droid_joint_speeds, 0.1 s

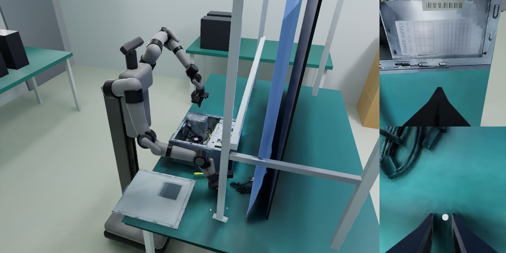R joints -15 13 -18 -72 17 49 -2, 556 -157 13, 47 13 -87, 27 -96 0, 20. L joints -60 97 -83 -131 -5 23 -53, 259 324 216, -2 0 -100, -100 -1 2, 0. Camera 774 -1207 1153, -29 77 -56, 93 36 0

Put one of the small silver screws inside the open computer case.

[0.00, 0.00, 0.00, 0.00, 0.00, 0.00, 0.00, 0.79, 0.00, 0.00, 0.00, 0.00, 0.00, 0.00, 0.00, 1.00]
